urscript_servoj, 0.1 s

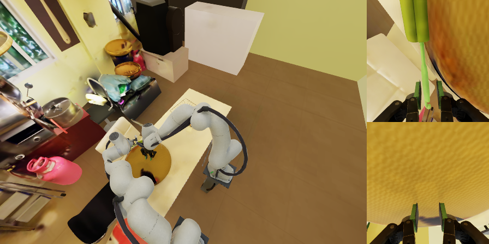R joints -22 32 42 -120 9 143 81, 529 -18 70, -14 41 -90, -96 -30 1, 38. L joints -3 62 -26 -64 25 132 97, 766 -6 45, 16 -13 -98, -79 57 -20, 29. Camera 63 148 1184, 31 -48 -82, -85 -53 0
servoj([-0.3814, 0.5663, 0.7253, -2.0867, 0.1613, 2.4996, 1.4223]) # right
rq_move(144) # right
servoj([-0.0574, 1.0763, -0.4583, -1.1153, 0.4340, 2.3006, 1.6997]) # left
rq_move(170) # left

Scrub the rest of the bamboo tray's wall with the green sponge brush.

servoj([-0.3580, 0.5710, 0.6994, -2.0885, 0.1291, 2.5171, 1.4249]) # right
rq_move(145) # right
servoj([-0.0892, 1.1258, -0.4367, -1.0333, 0.4399, 2.2811, 1.6704]) # left
rq_move(171) # left
